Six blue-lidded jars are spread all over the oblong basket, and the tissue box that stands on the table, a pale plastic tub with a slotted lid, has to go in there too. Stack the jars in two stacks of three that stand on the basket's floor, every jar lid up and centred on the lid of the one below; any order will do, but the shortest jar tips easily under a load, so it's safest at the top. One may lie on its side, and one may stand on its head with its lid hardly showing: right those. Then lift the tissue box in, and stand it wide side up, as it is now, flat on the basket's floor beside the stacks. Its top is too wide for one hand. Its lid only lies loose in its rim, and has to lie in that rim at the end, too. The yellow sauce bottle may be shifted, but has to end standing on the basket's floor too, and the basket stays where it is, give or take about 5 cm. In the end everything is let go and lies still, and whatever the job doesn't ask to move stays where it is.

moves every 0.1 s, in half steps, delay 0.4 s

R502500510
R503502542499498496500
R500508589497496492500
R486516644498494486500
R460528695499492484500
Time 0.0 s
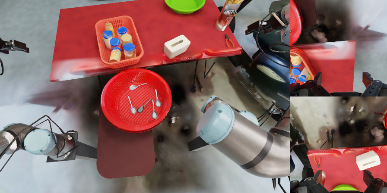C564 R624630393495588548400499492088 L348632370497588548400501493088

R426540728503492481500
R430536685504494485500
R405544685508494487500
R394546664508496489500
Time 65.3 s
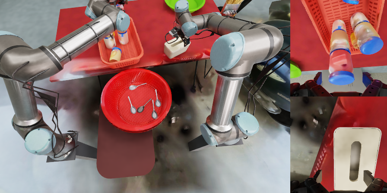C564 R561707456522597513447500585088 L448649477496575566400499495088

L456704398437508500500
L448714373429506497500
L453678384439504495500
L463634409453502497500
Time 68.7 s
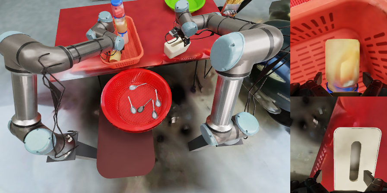C564 R561707456522597513447500585088 L436723448500600504400500508088

L498522498
L498520498
L498518498
L498518500
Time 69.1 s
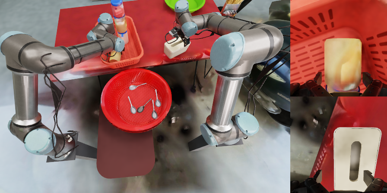C564 R561707456522597513447500585088 L436725448500600504400500508088

L498516500
L498514500
L498512500
L498510498
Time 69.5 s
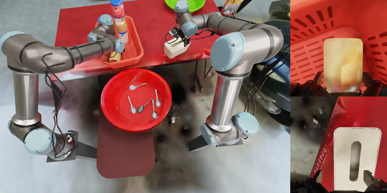C564 R561707456522597513447500585088 L436727448500600504400500508088

L498508498500500500460
L498508498500500500460
L498506498500500500460
hold
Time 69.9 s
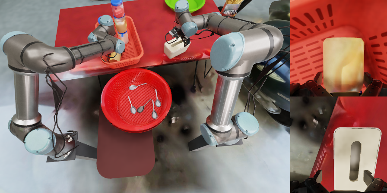C564 R561707456522597513447500585088 L436728448500600504400500508088

L500494500500500500460
L500484500500500500460
L500484500498500500460
L500484500498500500460
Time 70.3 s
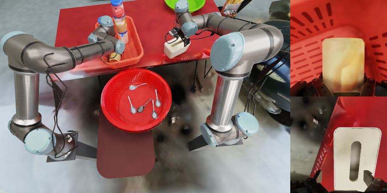C564 R561707456522597513447500585088 L436729448500600504400500508072

L500484502
L503486504
L503488504
L502490502
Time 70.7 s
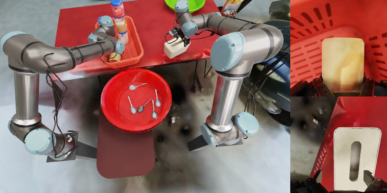C564 R561707456522597513447500585088 L436729448500600503400500508071

L502492502
L502496500
hold
hold
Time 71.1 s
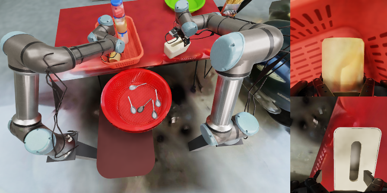C564 R561707456522597513447500585088 L436728448500600502400500508071

hold
hold
hold
L501494504504502499490
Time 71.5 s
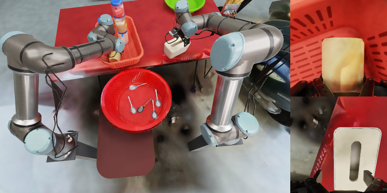C564 R561707456522597513447500585088 L436727448500600503400500508071

L504470515514504496490
L509432531529508491490
L513384546544512485490
L517336558562516480490
L516290560576518478490
L509250555585518475490
L504296540568514481490
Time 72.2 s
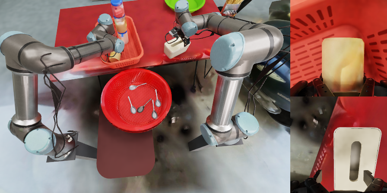C564 R561707456522597513447500585088 L436725449501600506400501509071

L496280527572512481490
L486270512572510481490
L476256502576508480490
L470258489574506480490
